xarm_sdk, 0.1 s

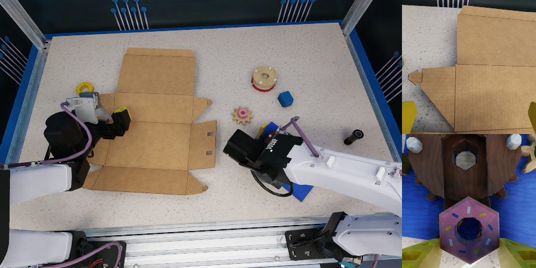R 201 -182 38, 33 -26 -91, -63 -78 0, 45. L 378 262 82, 90 -23 -37, -19 -97 14, 93. Camera -1 6 696, 42 -1 -91, -5 -100 -1
right.set_servo_cartesian([201.1, -181.7, 37.9, -179.9, -24.8, -38.9])
right.set_gripper_position(415)
left.set_servo_cartesian([378.4, 261.7, 81.8, 159.6, -66.6, 7.7])
left.set_gripper_position(850)

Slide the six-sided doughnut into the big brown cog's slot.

right.set_servo_cartesian([210.2, -186.7, 38.9, -179.3, -24.9, -38.9])
right.set_gripper_position(365)
left.set_servo_cartesian([378.4, 261.6, 82.1, 159.5, -66.7, 7.7])
